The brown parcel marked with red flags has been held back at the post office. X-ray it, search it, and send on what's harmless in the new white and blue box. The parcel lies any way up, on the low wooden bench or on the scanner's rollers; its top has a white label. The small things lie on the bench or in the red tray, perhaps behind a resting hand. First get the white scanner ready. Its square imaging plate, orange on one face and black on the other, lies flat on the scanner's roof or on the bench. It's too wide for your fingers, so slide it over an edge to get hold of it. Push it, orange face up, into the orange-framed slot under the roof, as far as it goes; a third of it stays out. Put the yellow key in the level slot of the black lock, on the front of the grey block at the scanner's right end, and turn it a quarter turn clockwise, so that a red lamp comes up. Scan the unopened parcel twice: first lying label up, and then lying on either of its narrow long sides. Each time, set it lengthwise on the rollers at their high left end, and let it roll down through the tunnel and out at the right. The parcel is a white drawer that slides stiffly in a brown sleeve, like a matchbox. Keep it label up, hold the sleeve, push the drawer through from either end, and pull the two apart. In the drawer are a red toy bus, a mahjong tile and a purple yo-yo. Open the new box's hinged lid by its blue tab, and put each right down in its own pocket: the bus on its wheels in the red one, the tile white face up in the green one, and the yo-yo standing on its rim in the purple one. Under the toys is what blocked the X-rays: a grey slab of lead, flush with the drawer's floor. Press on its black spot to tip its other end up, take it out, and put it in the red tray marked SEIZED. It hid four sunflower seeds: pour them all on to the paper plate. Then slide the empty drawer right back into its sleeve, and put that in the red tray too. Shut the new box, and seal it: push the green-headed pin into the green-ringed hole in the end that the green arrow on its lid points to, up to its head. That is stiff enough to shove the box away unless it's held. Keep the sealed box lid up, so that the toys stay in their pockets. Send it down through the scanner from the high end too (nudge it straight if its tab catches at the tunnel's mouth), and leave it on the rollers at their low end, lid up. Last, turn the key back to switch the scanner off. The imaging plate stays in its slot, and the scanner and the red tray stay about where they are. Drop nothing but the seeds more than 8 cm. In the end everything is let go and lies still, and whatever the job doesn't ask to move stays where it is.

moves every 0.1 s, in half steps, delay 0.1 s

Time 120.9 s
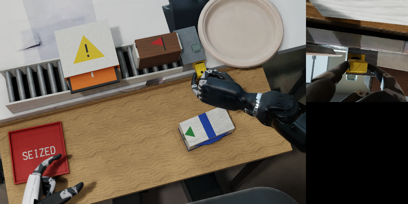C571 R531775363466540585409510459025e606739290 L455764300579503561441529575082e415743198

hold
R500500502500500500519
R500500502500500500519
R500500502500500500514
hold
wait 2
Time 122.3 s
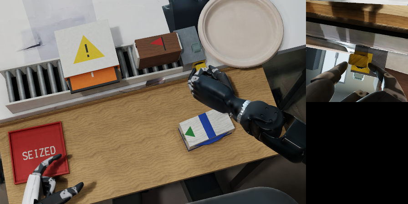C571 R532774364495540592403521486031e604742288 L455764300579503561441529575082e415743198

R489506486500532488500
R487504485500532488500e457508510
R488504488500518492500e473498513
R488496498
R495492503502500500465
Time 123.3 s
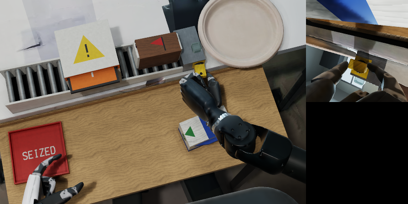C571 R531775361521539590405530509029e597745288 L455764300579503561441529575082e415743198

R500498502494500531490
R500498502490500541490
R500498500490500541490
R500498502490500541490
R500500502490500539490
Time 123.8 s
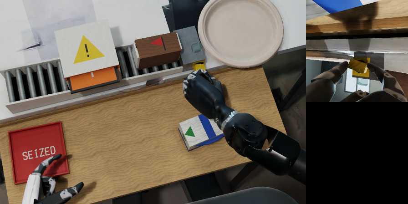C571 R530775362506551586400500507029e599748284 L455764300579503561441529575082e415743198

R500500502492500539490
R502500502492502541490
R500500500490502541490
R502500502488502539490
R502500502490502539490
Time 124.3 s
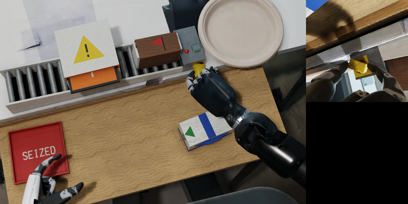C571 R530775362487557581406467508029e600751279 L455764300579503561441529575082e415743198

R502500502490502541490
R502502502490502541490
R501502504490504539490
R501502504488504539490
R501502504488502540490
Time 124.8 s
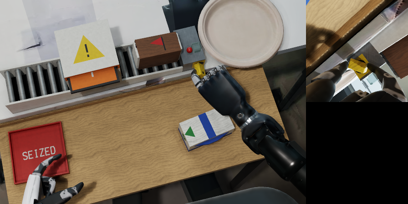C571 R530775362469556577420441512029e598755275 L455764300579503561441529575082e415743198

R501504504488502540490
R499504504488502540490
R499504504488504539490
R499504504488504539490
R499504504486502540490
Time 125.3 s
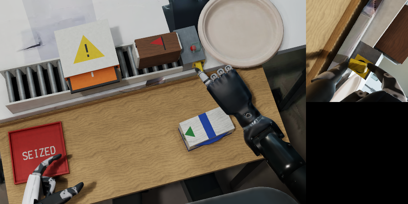C571 R530775362449548571448417519029e592758273 L455764300579503561441529575082e415743198

R501504506486502540490
R499504506489502535490
R499504506490502529490
R499504506493502517490
R501504506495502505490
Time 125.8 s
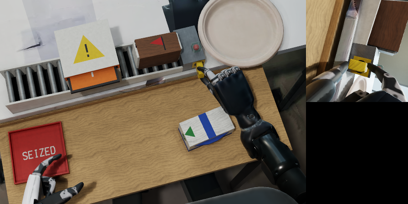C571 R530774362437537568472407525028e587759273 L455764300579503561441529575082e415743198

R501504506496502501526
R501504506496502501526
R501504506496502501517
R500502500500500500505
R500504498
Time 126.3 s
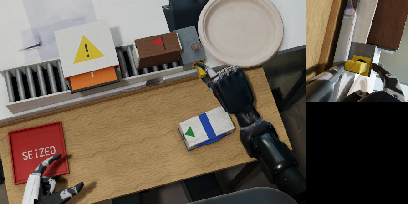C571 R530774363438538568473407526042e586759273 L455764300579503561441529575082e415743198

hold
hold
R506496471496500501500
R513492441494500501500
R518500447
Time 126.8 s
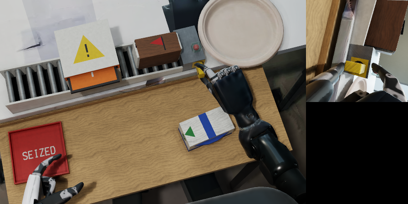C571 R529772359437538567473407527042e588760271 L455764300579503561441529575082e415743198

R518502471478502498509
R507486493464502497509
R495458503465500501510e524492503
R489452512465500501508e514486523
R486450522465500499510
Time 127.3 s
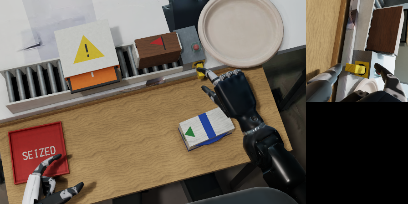C571 R530770356438557554474420554052e592761266 L455764300579503561441529575082e415743198

R477440526467500500507
R474440532467500500508
R469442535467498502506
R467446536467500502508e447470563
R467448536469500502506e435468561
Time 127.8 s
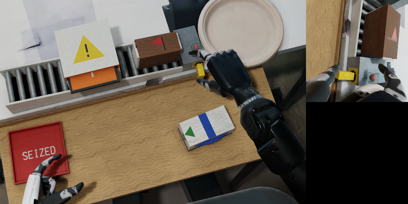C571 R525761362439573532473443578062e587755278 L455764300579503561441529575082e415743198

R455458530467498504506
R452466527465498503505
R457468532465500503500e435448561
R463470534467500502500e432446556
R466478518481498502500
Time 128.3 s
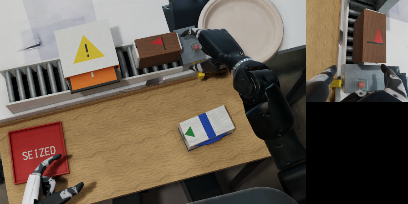C571 R519756370438578509476471593066e575746291 L455764300579503561441529575082e415743198

R467482512483496503500
R475494512480498500500
R481498515478500500500e452464525
R483490513487500502500e452474515
R473494505487496502500
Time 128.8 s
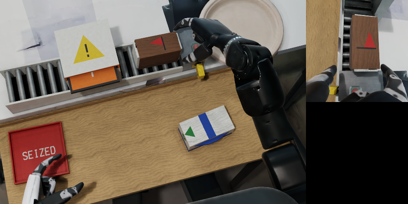C571 R516755373437578497477485596066e567737298 L455764300579503561441529575082e415743198

R471500501485496501500
R482498507484498501500
R484496509485498501500e468462518
R490494508492498500500e469472510
R485492501
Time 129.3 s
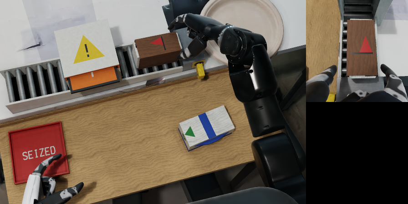C571 R513756375437576487476497597066e561732301 L455764300579503561441529575082e415743198

R489496496
R496500497
hold
hold
R490514498
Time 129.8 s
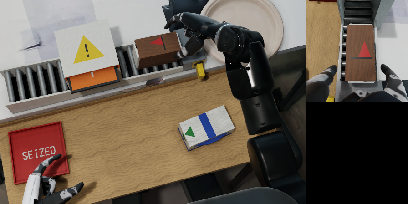C571 R511756374437577486475497597066e559731301 L455764300579503561441529575082e415743198

R478528496
R473532495
R473530493
R485518495
R494508497e487500495
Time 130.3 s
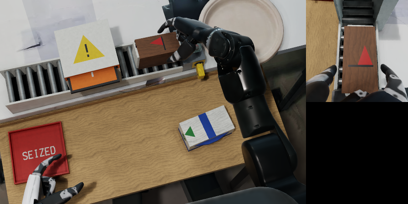C571 R506761373437576485474497597066e556731300 L455764300579503561441529575082e415743198

R500502500500500498460e490498498
R494500497498500500460
R494502497498500500460
R498502498500500500460
R498500500500500500460
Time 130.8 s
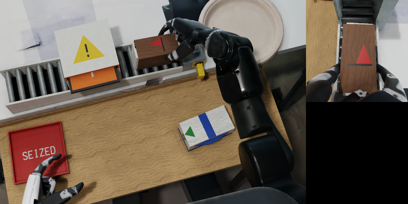C571 R506762373437577486475497597049e555731300 L455764300579503561441529575082e415743198

R498502500500500500460
R500482500
R500464500
R500452502
R498442508
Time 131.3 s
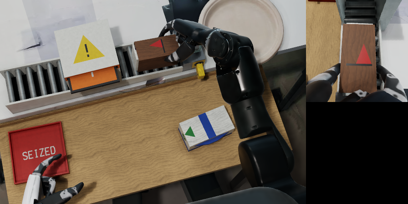C571 R507760372438577484475500597049e555731300 L455764300579503561441529575082e415743198

R498456510
R500472510e487488504
R503484507e490492500
R495486503
R491486502
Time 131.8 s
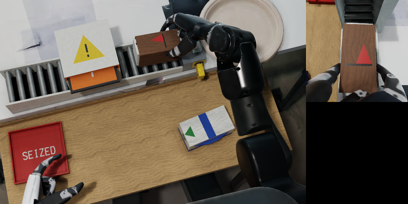C571 R507755372439577485475499597049e554729300 L455764300579503561441529575082e415743198

R495488503
R499490504
R501494504
R502496502
hold
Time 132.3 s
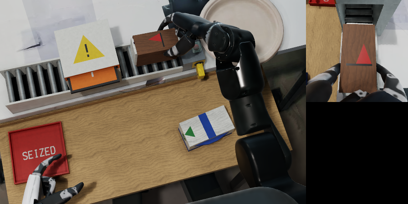C571 R506754373438577485474498597049e553730300 L455764300579503561441529575082e415744199

hold
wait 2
R507488483515496497490 L526502505513506509500
R515474466530490494490 L549504511525514517500
R515480452536488493490 L569506513529516518500e515522529
R517496446534488494490 L571510514527516519500e516522534
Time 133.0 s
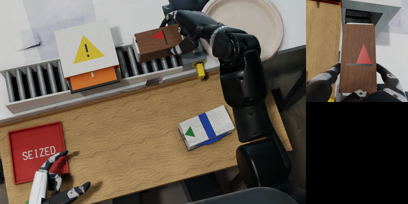C571 R508747370440580495470483594049e555734297 L461764301582503557443514581082e417746200

R517506446532490494490 L568508515529516520500
R517510446532490492490e511564441 L566506517529516518500
R513512445534490492490e516562438 L566508515529516518500
R508512447536488495490 L566506515529516520500
R510520447534488494490 L566506517529514520500
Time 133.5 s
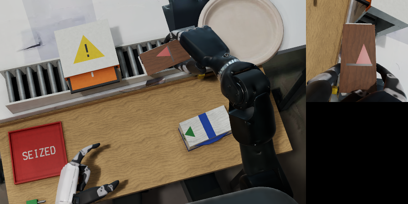C571 R510743358445581519458454578049e559750283 L478766304589507544458479588082e422752208

R512526447532490494490 L564504516529514518500
R511530445534490492490 L540502512517510509500
R510532447534492492490 L515502507
R510538447532492492490
R512540447532490492490e569538436
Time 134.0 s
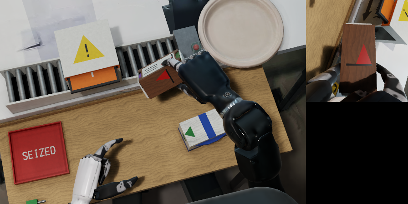C571 R510745346446574540448434554049e567760269 L487766306592509539466465587082e426755213

R511544445532490492490e581532438
R518548450534492490490
R517550452532494490490
R510550447532492490490
R501548441532488492490e570508454
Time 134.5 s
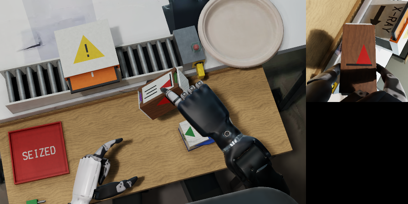C571 R510752335446561558440424524049e580766256 L486766306592509539466465587082e426755213

R501550443532488492490e570502463
R511552455535492488490
R510550459534494490490
R499546451532492492490
R494544448532490492490
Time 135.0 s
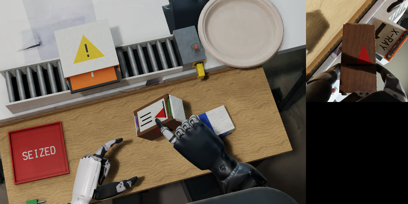C571 R507760322442544569434426492049e589767248 L486766306592509539466465587082e426755213

R493536452534492492490
R492532456532492494490
R495522471519496498490
R496516477515496497490
R495510475519494496490e505500497
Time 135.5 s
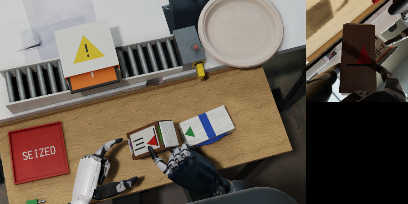C571 R504765313439530573432433471049e591768244 L486766306592509539466465587082e426755213

R494508477521494498490
R496508481515496497490
R496506487513498498490
R497502485513498498490
R495504485513498498490
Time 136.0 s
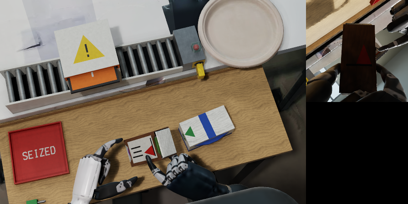C571 R503766309437521575431440459049e591768243 L486766306592509539466465587082e426755213

R495502485513498498490e485504481
R495504485513498498490e482506478
R494500489506498503490
R496500491
hold
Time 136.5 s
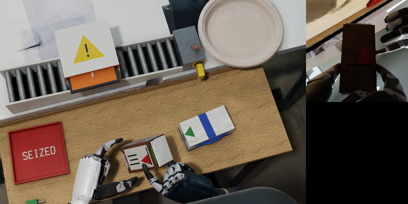C571 R501767305434516574432445451049e589768242 L486766306592509539466465587082e426755213

hold
hold
hold
hold
hold
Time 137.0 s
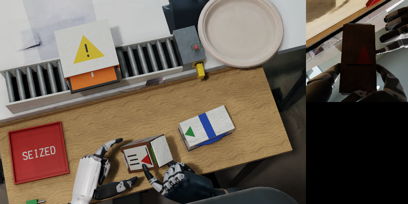C571 R501767305434515574432445451049e589768241 L486766306592509539466465587082e427756214

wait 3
L512502500498498498500
L522504502496496497500
L526506501497496495500
L518504499
L514502503
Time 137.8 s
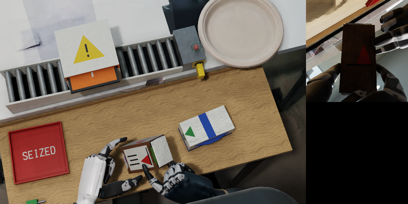C571 R501767305434515574432445451049e589768241 L490767307591508540464466587082e429757214

L513502505
L515502505
L515502505
L513502507
L507500505
